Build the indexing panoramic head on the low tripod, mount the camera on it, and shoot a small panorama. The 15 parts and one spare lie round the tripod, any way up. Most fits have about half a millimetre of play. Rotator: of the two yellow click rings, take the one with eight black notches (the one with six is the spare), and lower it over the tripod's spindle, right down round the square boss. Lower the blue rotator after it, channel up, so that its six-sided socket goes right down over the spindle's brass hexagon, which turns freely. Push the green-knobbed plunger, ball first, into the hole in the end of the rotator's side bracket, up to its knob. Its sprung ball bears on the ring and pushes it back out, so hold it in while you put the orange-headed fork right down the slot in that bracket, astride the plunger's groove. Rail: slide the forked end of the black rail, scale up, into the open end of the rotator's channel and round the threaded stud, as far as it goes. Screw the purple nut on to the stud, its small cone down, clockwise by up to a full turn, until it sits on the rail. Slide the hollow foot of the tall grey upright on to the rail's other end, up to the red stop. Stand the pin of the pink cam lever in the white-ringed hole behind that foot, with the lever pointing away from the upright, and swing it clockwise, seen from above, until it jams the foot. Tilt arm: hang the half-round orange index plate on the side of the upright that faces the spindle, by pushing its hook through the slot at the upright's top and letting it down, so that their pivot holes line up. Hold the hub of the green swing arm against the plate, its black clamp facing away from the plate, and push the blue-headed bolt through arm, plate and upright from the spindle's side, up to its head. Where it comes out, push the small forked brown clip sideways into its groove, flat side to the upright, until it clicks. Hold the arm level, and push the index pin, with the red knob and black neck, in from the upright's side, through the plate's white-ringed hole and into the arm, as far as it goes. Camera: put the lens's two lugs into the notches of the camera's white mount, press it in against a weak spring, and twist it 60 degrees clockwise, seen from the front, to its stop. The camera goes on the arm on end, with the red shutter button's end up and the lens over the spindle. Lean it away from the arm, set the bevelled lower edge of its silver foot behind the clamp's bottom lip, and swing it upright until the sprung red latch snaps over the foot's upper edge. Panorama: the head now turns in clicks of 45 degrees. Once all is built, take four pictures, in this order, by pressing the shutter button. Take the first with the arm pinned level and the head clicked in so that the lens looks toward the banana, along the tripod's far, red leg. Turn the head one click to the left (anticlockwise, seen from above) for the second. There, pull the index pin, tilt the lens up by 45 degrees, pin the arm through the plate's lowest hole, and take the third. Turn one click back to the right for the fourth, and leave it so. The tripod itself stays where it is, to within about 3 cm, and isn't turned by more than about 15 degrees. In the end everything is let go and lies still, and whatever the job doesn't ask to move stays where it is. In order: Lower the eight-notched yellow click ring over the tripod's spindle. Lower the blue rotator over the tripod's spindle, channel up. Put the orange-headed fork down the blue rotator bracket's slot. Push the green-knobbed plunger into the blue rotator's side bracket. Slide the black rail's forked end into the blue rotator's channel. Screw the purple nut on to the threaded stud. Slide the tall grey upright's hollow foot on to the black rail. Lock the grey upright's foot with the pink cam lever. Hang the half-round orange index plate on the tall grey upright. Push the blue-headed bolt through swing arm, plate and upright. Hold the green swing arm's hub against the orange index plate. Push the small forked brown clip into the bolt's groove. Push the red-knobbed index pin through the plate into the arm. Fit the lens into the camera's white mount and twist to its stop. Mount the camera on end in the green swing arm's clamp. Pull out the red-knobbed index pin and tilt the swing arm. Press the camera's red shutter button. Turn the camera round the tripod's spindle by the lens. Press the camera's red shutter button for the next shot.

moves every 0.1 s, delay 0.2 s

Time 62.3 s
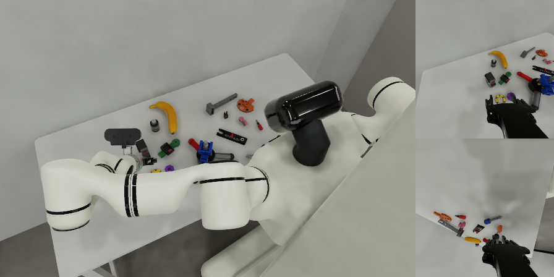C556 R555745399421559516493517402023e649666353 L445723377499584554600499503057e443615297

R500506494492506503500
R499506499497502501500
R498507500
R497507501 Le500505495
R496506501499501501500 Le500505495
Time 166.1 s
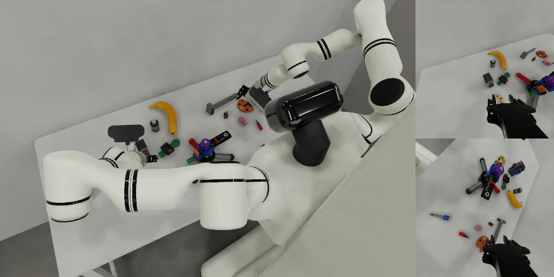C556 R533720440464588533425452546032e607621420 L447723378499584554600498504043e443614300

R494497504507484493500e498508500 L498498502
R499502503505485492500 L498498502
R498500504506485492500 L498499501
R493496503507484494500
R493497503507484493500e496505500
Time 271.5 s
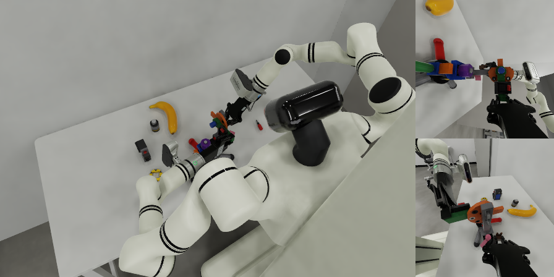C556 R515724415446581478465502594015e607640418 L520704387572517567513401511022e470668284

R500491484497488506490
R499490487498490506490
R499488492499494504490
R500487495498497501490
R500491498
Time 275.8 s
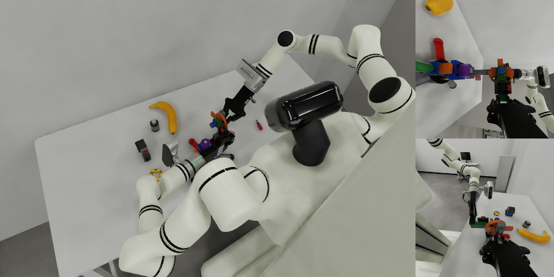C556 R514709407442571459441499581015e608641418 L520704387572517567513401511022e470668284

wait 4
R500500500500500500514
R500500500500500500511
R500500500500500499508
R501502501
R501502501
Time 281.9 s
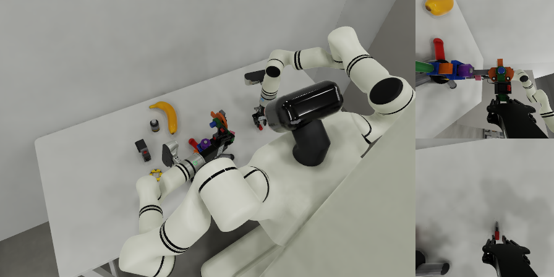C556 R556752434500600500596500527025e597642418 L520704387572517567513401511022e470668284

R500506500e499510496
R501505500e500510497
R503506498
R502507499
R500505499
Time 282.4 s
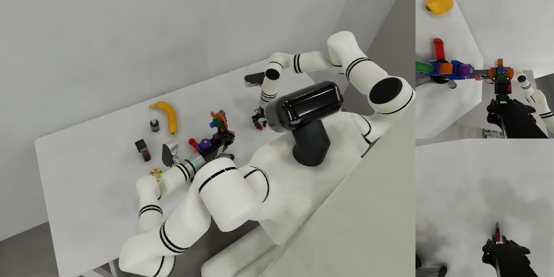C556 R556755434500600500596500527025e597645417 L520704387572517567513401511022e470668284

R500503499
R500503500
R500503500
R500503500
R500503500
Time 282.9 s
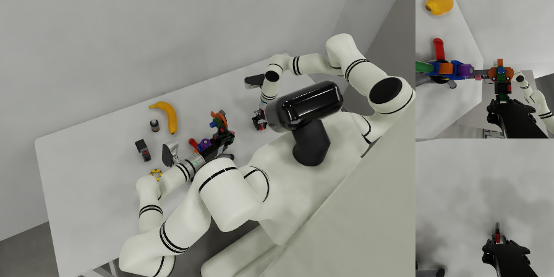C556 R556757434500600500596500527025e597646416 L520704387572517567513401511022e470668284

R500503500
R500502500
hold
hold
hold
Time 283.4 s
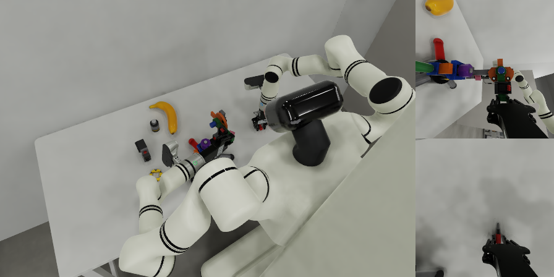C556 R556758434500600500596500527025e596647416 L520704387572517567513401511022e470668284

R500500500500501499475
R500500500500501499475
R499500499500500500487
R500500500500500500488
R500500500500500500488
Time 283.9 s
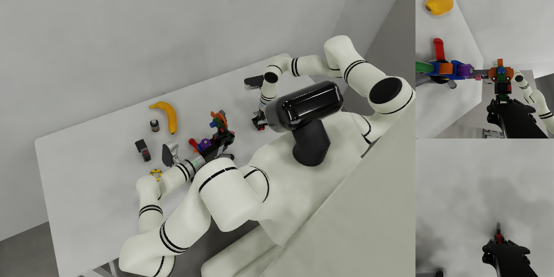C556 R556758434501600500596499527013e596647416 L520704387572517567513401511022e470668284

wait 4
R500490500
R499480500500499500490
R495476498500491501490
R491476495499484501490
R490479492499482501490
R489482492499482502490
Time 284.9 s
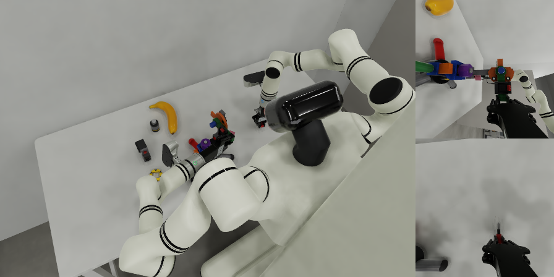C556 R556751433500600499594500535013e598643417 L520704387572517567513401511022e470668284

R489483491499481502490
R489483492500482502490
R489483491499481502490
R489483491499481502490
R489483491500482502490
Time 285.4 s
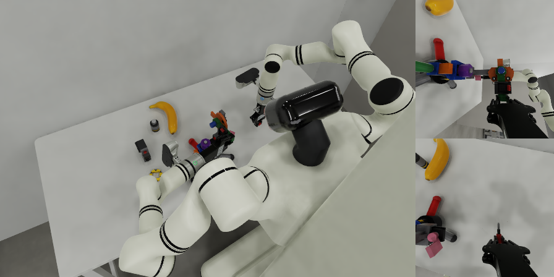C556 R550742429498600498576503565013e598637419 L520704387572517567513401511022e470668284

R489483491500481502490
R489483491500481502490
R489483491500481503490
R490483491500481503490
R490483491500482502490
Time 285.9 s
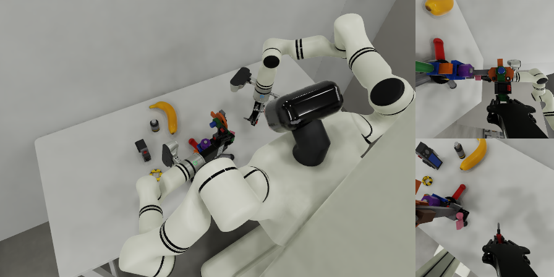C556 R545734424495600496549506587013e597633420 L520704387572517567513401511022e470668284

R489483491500482502490
R489483491500481503490
R490484491500481503490
R490484490500481502490
R489483490501482502490
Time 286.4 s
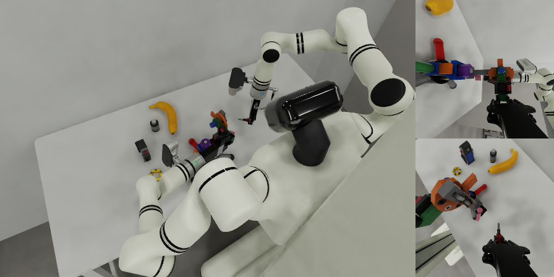C556 R540726419493600494515507599013e596628420 L520704387572517567513401511022e470668284

R489483490501482503490
R490483491501481503490
R490484491501481503490
R489484490500481503490
R490484490500481503490
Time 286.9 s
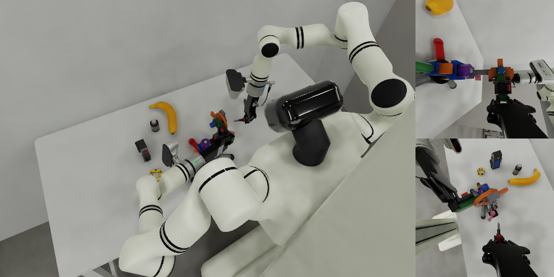C556 R535718415490599492481506598013e594625420 L520704387572517567513401511022e470668284

R490483491501482503490
R490483491502482503490
R490486491501484503490
R491489491501488502490
R492493493500493501490
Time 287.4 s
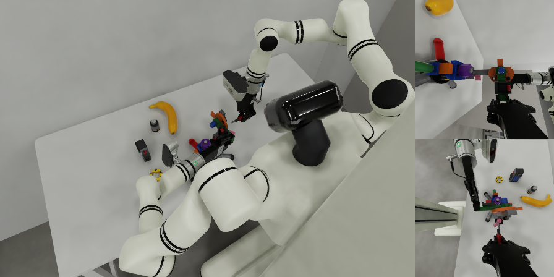C556 R530710410488599490449502586013e591622420 L520704387572517567513401511022e470668284

R493496493500496501490
R494498495
R493499495
R495499496
R497499498
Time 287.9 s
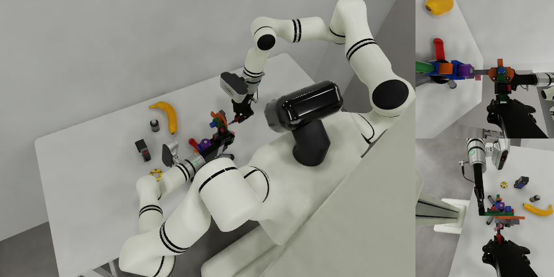C556 R526707407487599489441501581013e589620419 L520704387572517567513401511022e470668284

hold
hold
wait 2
R500499500499498502490
R500499499497497504490
R500501498497499503490
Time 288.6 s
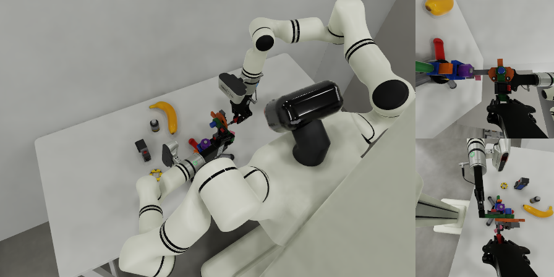C556 R525707406487599489440501580013e588620419 L520704387572517567513401511022e470668284

R498501497
R498500496
R499500497
hold
hold
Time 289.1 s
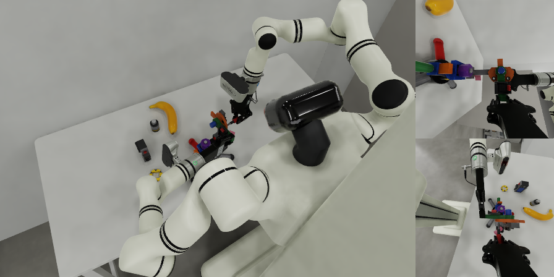C556 R525707406484598487439501579013e590622420 L520704387572517567513401511022e470668284

R499499498
R498499498
R498500498
R498500498
R498500499
R497500499
R496500498
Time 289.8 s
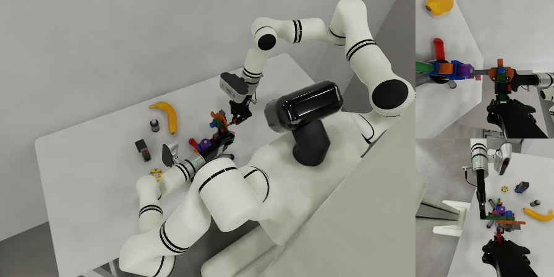C556 R524707405484598486439501579013e590622419 L520704387572517567513401511022e470668284

R496499498
R496499497
R500500500
R500500500
hold
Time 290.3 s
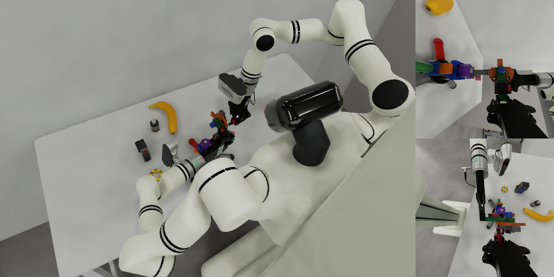C556 R523707404484598487439501579013e589622419 L520704387572517567513401511022e470668284

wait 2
R501500500499502501490
R502501501498503502490
hold
R500500500500500500490
R500500500
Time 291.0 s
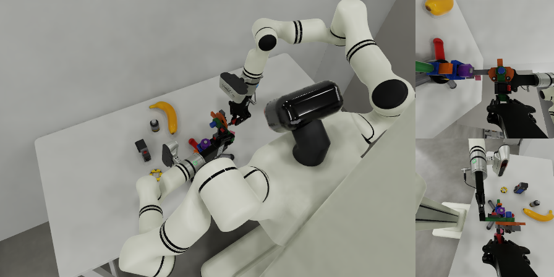C556 R524707405482597485441501580013e590622420 L520704387572517567513401511022e470668284

hold
hold
hold
R501499501500501499490
R502499502501502499490
R501499502
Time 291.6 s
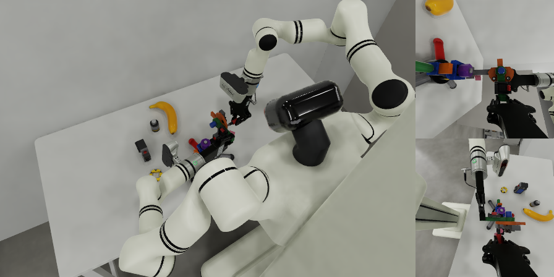C556 R524707405483597485440501580013e590622420 L520704387572517567513401511022e470668284

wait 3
R499500500
hold
R498500499
R498500498
R498499498
R497499498
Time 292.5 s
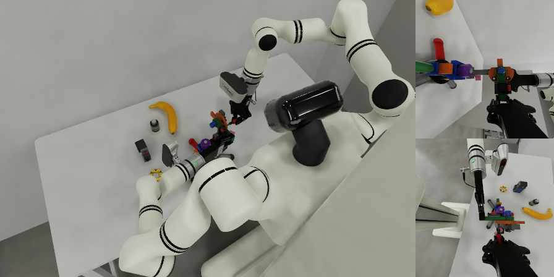C556 R524707405483598487442501581013e590622420 L520704387572517567513401511022e470668284

R496500497
R495500496
R495499496
R495499497
R495499497
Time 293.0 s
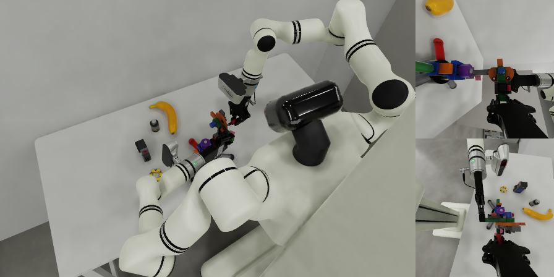C556 R523707404483598487442501581013e589622419 L520704387572517567513401511022e470668284

R495499497
R495499497
R496499497
R496499497
R500500500
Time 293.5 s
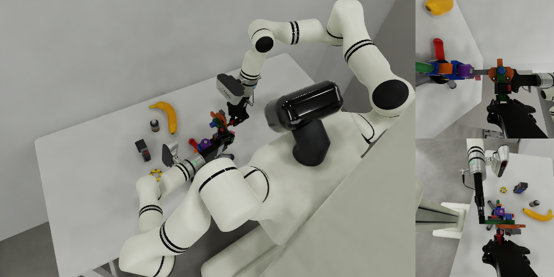C556 R522707403484598487442501581013e588622419 L520704387572517567513401511022e470668284

hold
hold
hold
R498500499
R497500498
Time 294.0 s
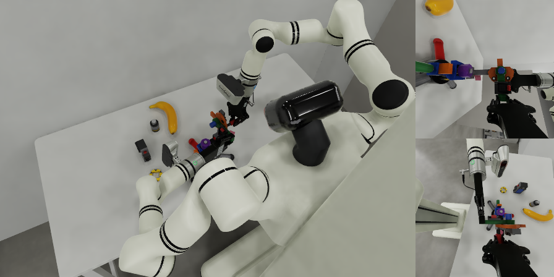C556 R522707403483598487442501581013e588622419 L520704387572517567513401511022e470668284

R497500498 L501500500499500500490
R497499498 L501499500498500499490
R498499499
L500499500498500499490
L500498500
L500498500498500499490
hold
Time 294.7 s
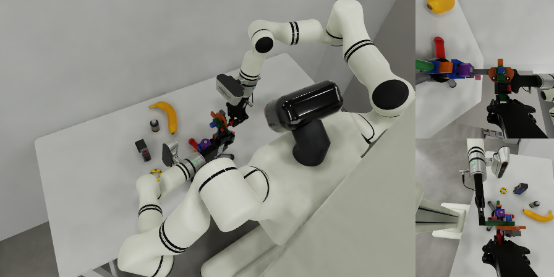C556 R521707403483598487441501581013e587622419 L520704387572518567512402513022e469668284

hold
hold
hold
R500500500
R499500499
R498500499
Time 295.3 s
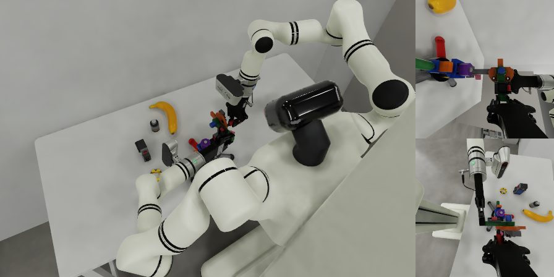C556 R521707403483598486442501581013e587622419 L520704387572518567511402514022e469667284

R498500499
R498500499
R498500498
R497500498
R500500500
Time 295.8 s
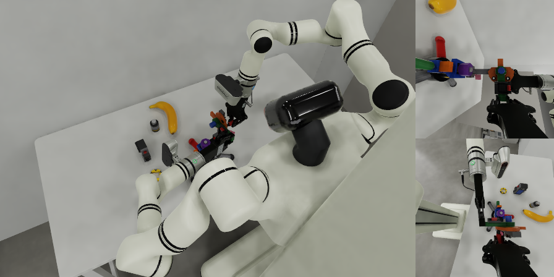C556 R521707402483598487442501581013e586622419 L520704387572518567511402515022e469667284

hold
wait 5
R499500500500500500514 L500500499500500500514
R499500500500500499511 L500500499500500500511
R500500500500500499508 L500500500500500500509
R503501499 L498500501
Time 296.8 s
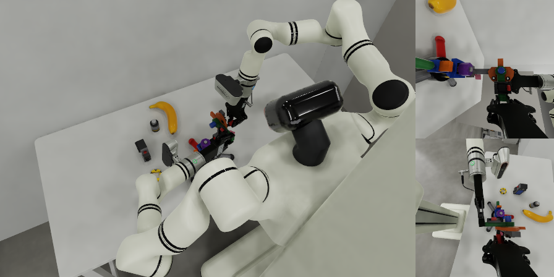C556 R520707403483598487442501581019e587622419 L520704386573518566511402515027e469667284

R503501500 L498500501
R502501500 L498500501
R503492501 L491499495
R504483502 L485497489
R505480508502506501500 L474503492499499506514
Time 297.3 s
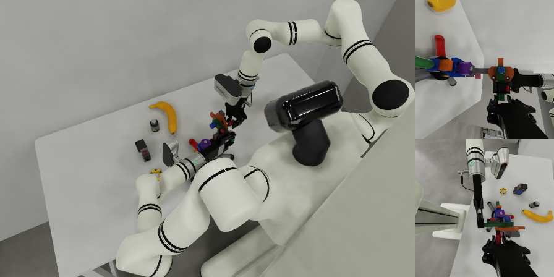C556 R521706402484598486442502581023e587621419 L520703386573518566511402514032e468667284

R508483512503511502500 L467508499499498511514
R506490511502507502500 L475507502500498509509
R506499512502509502500 L480509508500498511500
R508504512502514503500 L477514515499498515500
R507504510502510502500 L482510513500498511500
